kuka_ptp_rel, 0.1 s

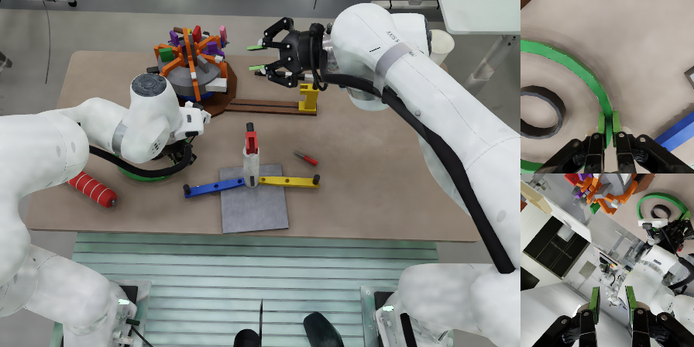R joints 1 -21 29 -129 83 134 45, 449 14 355, 23 86 -46, -78 -12 -61, 31. L joints -19 -13 -8 -153 -2 142 9, 363 219 28, 0 0 -100, -52 -85 0, 11. Camera -150 0 1036, 44 0 -90, 2 -100 1

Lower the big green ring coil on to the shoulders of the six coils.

R: GRIP(31.1)
L: PTP_REL {A1 0.01, A2 -1.78, A3 0.11, A4 1.24, A5 -0.18, A6 -3.05, A7 0.34}
L: GRIP(0.0)
